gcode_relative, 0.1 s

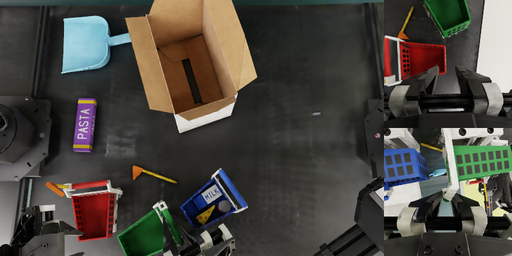R -192 63 141, 70 51 -50, -50 85 18, 11. L -230 247 139, 7 -49 -87, -99 -13 0, 29. Camera -165 8 802, 24 3 -97, 1 -100 -3

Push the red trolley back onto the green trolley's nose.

T1 G91 G1 X0.0 Y-0.6 Z-2.4 A0.0 B-0.2 C0.0 S0.0
T2 G91 G1 X0.3 Y0.2 Z-0.1 A0.0 B0.0 C0.0 S28.8
